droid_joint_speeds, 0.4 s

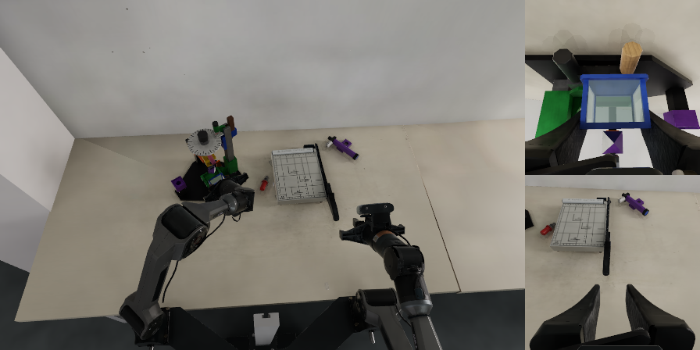R joints -2 34 -28 6 43 -7, 198 -290 189, 70 4 -72, 4 -100 -1, 26. L joints -45 126 -77 67 53 58, 434 120 40, 65 40 -65, -53 85 -1, 56. Camera -130 5 992, 53 -3 -85, -6 -100 0

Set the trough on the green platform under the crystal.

[0.00, 0.00, 0.00, 0.00, 0.00, 0.00, 0.73, 0.04, 0.00, -0.02, 0.00, -0.02, 0.03, 0.85]
